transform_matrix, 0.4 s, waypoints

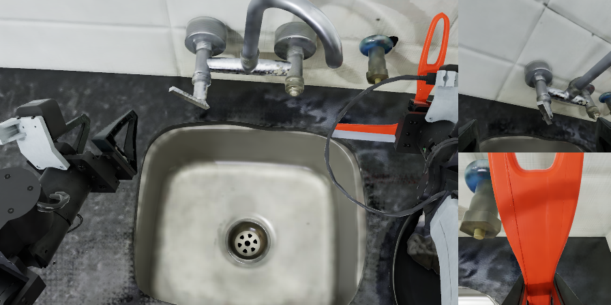R 404 -319 369, 83 1 -56, 0 -100 -1, 18. L 294 133 474, 95 -24 -22, -11 -87 48, 83. Camera 40 -47 1023, 38 3 -93, 7 -100 0
right matrix: 0.564 0.001 0.826 0.404 -0.009 -1.000 0.007 -0.319 0.826 -0.012 -0.563 0.369; gripper: 0.018
left matrix: 0.305 -0.110 0.946 0.294 0.433 -0.868 -0.241 0.133 0.848 0.484 -0.217 0.474; gripper: 0.083

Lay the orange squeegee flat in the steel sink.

right matrix: 0.865 0.007 0.501 0.272 0.003 -1.000 0.008 -0.230 0.501 -0.006 -0.865 0.370; gripper: 0.000
left matrix: 0.306 -0.110 0.946 0.294 0.433 -0.868 -0.241 0.133 0.848 0.484 -0.218 0.474
